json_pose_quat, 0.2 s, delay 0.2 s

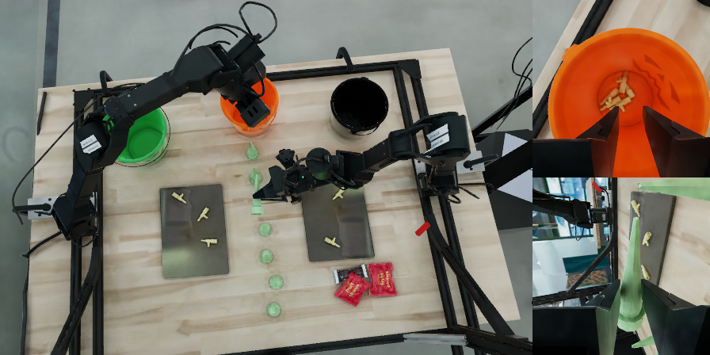R 5 1 101, -17 95 -27, 1 -27 -96, 17. L 255 1 135, 16 -30 -94, -88 -48 0, 20. Camera -194 -6 1035, 25 -2 -97, -11 -99 -1
{"right": {"position": [0.005, 0.001, 0.101], "rotation": [0.601, -0.795, -0.053, 0.063], "gripper": 0.017}, "left": {"position": [0.255, 0.001, 0.135], "rotation": [0.089, 0.848, -0.501, 0.148], "gripper": 0.020}}

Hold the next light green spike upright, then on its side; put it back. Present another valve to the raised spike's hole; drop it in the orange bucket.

{"right": {"gripper": 0.000}, "left": {"position": [0.254, 0.002, 0.139], "rotation": [0.090, 0.847, -0.501, 0.153], "gripper": 0.021}}
